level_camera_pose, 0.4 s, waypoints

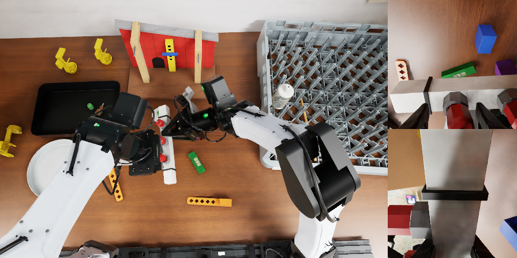R -73 689 254, -90 38 -20, 38 92 6, 24. L -89 656 172, 36 93 5, -7 -3 100, 40. Camera 792, 0 93 36, 100 0 0
R482672313410538480538592506024 L478664293536593505493497600040

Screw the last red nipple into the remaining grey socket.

R482672313410538480538592506012 L478661294539592507488497599040
